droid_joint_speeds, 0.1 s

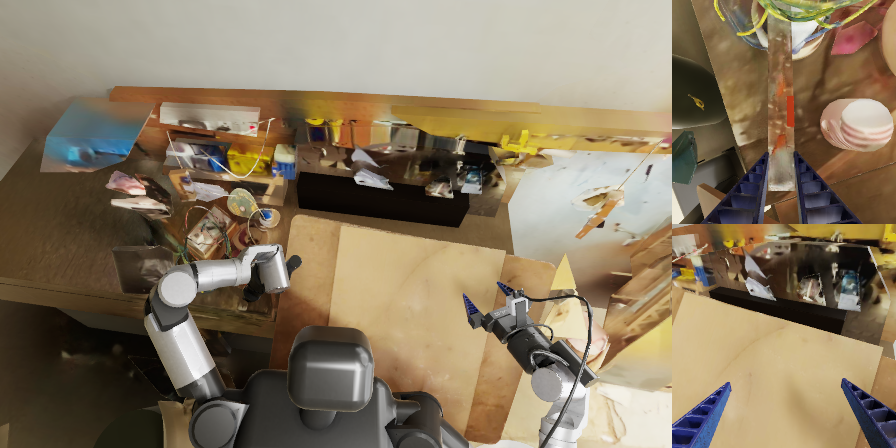R joints 42 -59 -71 -122 -126 52 -125, 337 -420 277, 89 36 -26, 38 -93 1, 103. L joints 61 158 72 -108 93 80 -48, 395 244 60, 17 41 -90, 93 -38 0, 25. Camera -88 -27 1229, 54 1 -84, 5 -100 2

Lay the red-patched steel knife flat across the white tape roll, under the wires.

[0.00, 0.00, 0.00, 0.00, 0.00, 0.00, 0.00, 0.00, 0.10, 0.01, -0.12, 0.30, -0.10, 0.02, 0.05, 1.00]
